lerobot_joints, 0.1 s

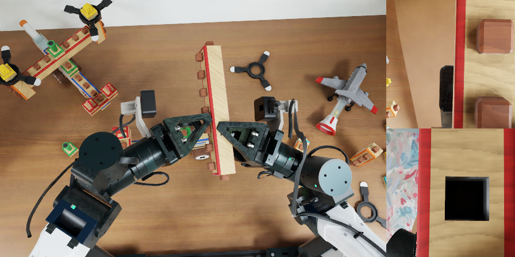R joints 25 56 24 56 -39 98, 228 -26 372, 37 87 32, 25 24 -94, 31. L joints -33 52 46 0 26 -68, 241 10 372, 51 -85 -10, -21 -24 95, 51. Camera 30 27 893, 36 -1 -93, -5 -100 -1
{"right_j1.pos": 24.6, "right_j2.pos": 56.0, "right_j3.pos": 23.9, "right_j4.pos": 56.5, "right_j5.pos": -39.2, "right_j6.pos": 97.8, "right_grip.pos": 33, "left_j1.pos": -32.9, "left_j2.pos": 52.0, "left_j3.pos": 45.7, "left_j4.pos": -0.4, "left_j5.pos": 26.3, "left_j6.pos": -68.0, "left_grip.pos": 53}

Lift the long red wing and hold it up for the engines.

{"right_j1.pos": 25.8, "right_j2.pos": 55.9, "right_j3.pos": 23.4, "right_j4.pos": 55.5, "right_j5.pos": -45.3, "right_j6.pos": 97.1, "right_grip.pos": 0, "left_j1.pos": -34.2, "left_j2.pos": 53.1, "left_j3.pos": 46.1, "left_j4.pos": 0.9, "left_j5.pos": 27.5, "left_j6.pos": -67.9, "left_grip.pos": 60}
